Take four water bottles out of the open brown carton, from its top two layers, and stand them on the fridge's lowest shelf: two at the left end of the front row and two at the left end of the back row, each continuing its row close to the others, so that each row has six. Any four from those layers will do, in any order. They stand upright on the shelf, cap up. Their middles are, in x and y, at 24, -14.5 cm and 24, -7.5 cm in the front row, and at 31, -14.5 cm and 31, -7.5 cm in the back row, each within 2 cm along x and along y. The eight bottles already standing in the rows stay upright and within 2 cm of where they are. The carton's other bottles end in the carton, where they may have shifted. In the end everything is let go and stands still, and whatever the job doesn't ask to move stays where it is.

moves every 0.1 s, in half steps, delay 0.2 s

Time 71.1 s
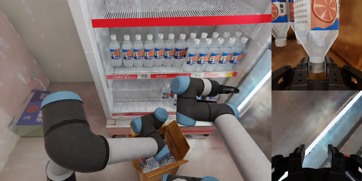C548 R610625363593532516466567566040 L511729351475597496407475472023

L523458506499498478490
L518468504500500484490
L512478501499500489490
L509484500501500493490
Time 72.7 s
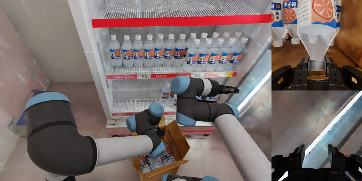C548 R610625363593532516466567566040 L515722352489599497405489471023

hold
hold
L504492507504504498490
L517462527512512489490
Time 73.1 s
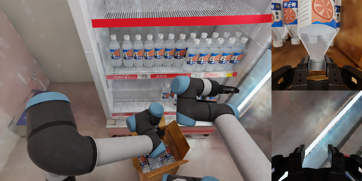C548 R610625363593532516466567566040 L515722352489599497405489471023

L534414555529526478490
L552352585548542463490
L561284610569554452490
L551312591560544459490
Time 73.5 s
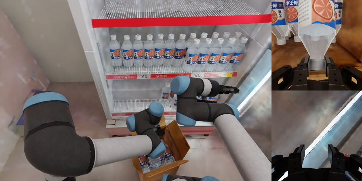C548 R610625363593532516466567566040 L516718355493600502403493475023

L543264597574548456490
L526222595586546457490
L515270574571536467490
L497232572580534467490
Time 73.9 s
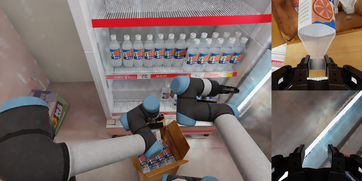C548 R610625363593532516466567566040 L523695367514595527401515496023

L491300548559522475490
L474270545566520476490
L457260539571516476490
L446260531569514477490
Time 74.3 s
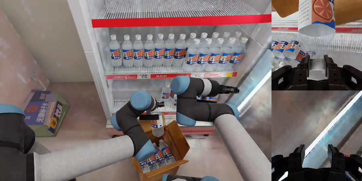C548 R610625363593532516466567566040 L524666375532580551405527517022

L449298523558510481490
L459358513540506486490
L472412506525502491490
L484452504513500495490
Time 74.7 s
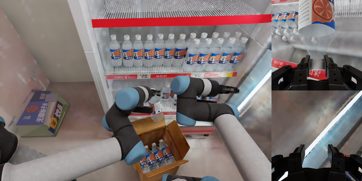C548 R610625363593532516466567566040 L519640380542561567409528531022

L492474502507500496490
L496484500
L498488501
L498492501
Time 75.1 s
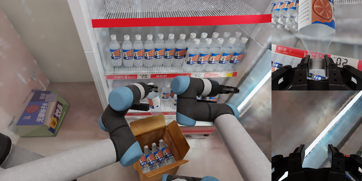C548 R610625363593532516466567566040 L517632380544555571410528533022

L498494501
hold
hold
hold
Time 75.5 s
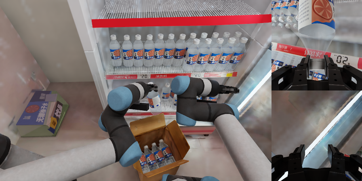C548 R610625363593532516466567566040 L517631380544554572410529534022

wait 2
L507506505
L528516519502504504490
L559534543506508506490
L596558569510514510490
L626586596516518514490
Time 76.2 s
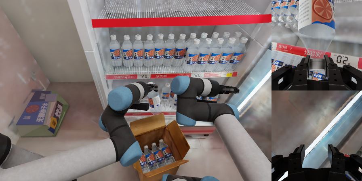C548 R610625363593532516466567566040 L517632381544554572410528534022

L646618617520522516490
L657652632524526519490
L622628605519520515490
L617650608519522515490
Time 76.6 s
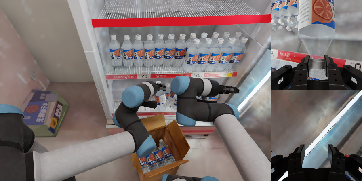C548 R610625363593532516466567566040 L531640391546552572412521541022

L605668607522522516490
L599688608522522516490
L585694604522522516490
L567680587521518514490
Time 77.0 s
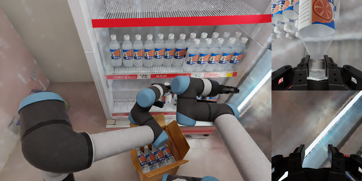C548 R610625363593532516466567566040 L545658404550549572415512551022

L547644566516514512490
L529598541511510508490
L518560525507506505490
L509532513
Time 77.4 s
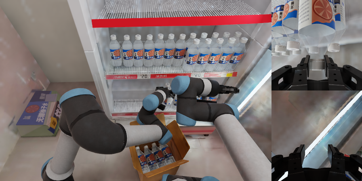C548 R610625363593532516466567566040 L554679415552546572419502558022

L506518506
L504510503
L503506501
L503504501
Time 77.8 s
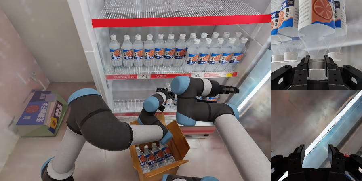C548 R610625363593532516466567566040 L555684417553545572420499559023

hold
hold
hold
hold
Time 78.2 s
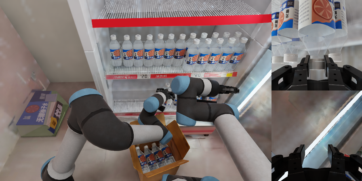C548 R610625363593532516466567566040 L556685418553545572420499560023

hold
L504504503
L506508506
L509510509502500499490
L510512510
L509512509
L506512506
L504510503
L501508502
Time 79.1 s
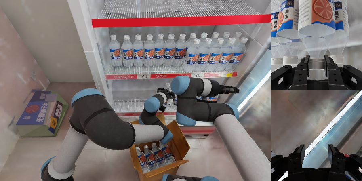C548 R610625363593532516466567566040 L557686419553544572420499560023

L500506500
L500504500
L500502500502500499517
L500502500502500499517
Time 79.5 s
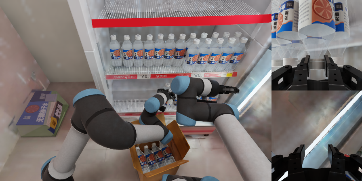C548 R610625363593532516466567566040 L557687419553544572420499560023

L500500500502500499517
L500500500500500500517
L494490494500500500517
L491482487
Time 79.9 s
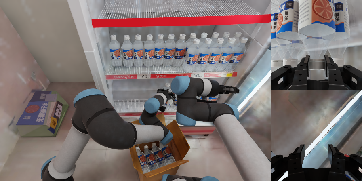C548 R610625363593532516466567566040 L557687419554543573420499560031

L489480483
L484472479
L485468476
L481464474
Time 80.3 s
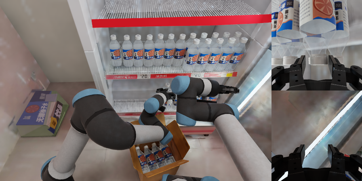C548 R610625363593532516466567566040 L556686418554543573420499560040

L485468476
L488478482
L492486486
L495492491
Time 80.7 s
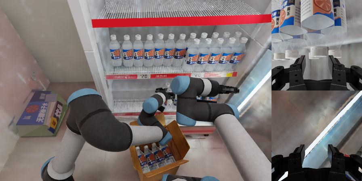C548 R610625363593532516466567566040 L554682416554543573420499560040

L497496495
L500498496
L500498496
hold
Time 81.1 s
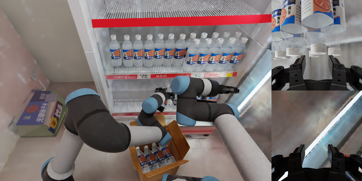C548 R610625363593532516466567566040 L554681415554543573420499560040

hold
hold
hold
hold
